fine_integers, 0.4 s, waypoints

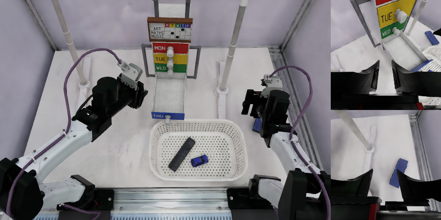R 333 -333 129, 88 -3 -47, -5 -100 -4, 76. L 337 99 232, 80 -53 -29, -56 -83 -4, 36. Camera -175 0 944, 51 2 -86, 0 -100 -2
33273,-33258,12917,-26846,1009,-16204,7552,33702,9930,23248,21822,-7058,16438,3566

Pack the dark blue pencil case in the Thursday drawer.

30138,-38086,7080,-28487,5871,-16389,7520,42270,12327,23778,18935,-10359,14463,3632
